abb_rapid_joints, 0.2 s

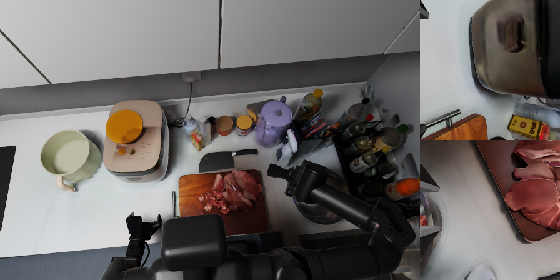R joints 75 -91 -53 -133 -30 65 41, 291 -398 157, 2 1 -100, 90 -44 1, 41. L joints 58 9 3 -142 4 27 -3, 256 229 110, 81 -12 -57, -15 -99 -1, 107. Camera 65 -45 1342, 38 -3 -93, -10 -99 -1
T_ROB_R: MoveAbsJ [75.0,-91.3,-52.7,-133.3,-29.8,65.4,40.8], vmax, fine, tool0;
T_ROB_R: g_MoveTo 40.7;
T_ROB_L: MoveAbsJ [57.9,9.3,2.9,-142.3,4.1,27.3,-3.0], vmax, fine, tool0;
T_ROB_L: g_MoveTo 106.6;

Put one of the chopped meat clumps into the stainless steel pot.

T_ROB_R: MoveAbsJ [74.0,-103.5,-49.6,-131.8,-39.0,62.6,32.7], vmax, fine, tool0;
T_ROB_R: g_MoveTo 41.0;
